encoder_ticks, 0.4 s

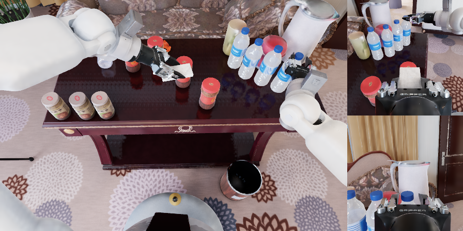R joints 7 18 -45 107 93 -1 52, 671 -430 195, 94 -30 -18, -32 -95 -6, 48. L joints 103 60 -64 -91 -106 11 42, 544 0 233, 20 -73 -65, -97 -26 0, 50. Camera 74 -1 764, 49 3 -87, 5 -100 0
2133,2252,1537,3261,3101,2033,2639,48,3225,2729,1322,1012,842,2176,2523,50

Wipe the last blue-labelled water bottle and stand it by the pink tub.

2158,2224,1557,3310,3127,2000,2661,88,3225,2729,1322,1012,842,2176,2523,7
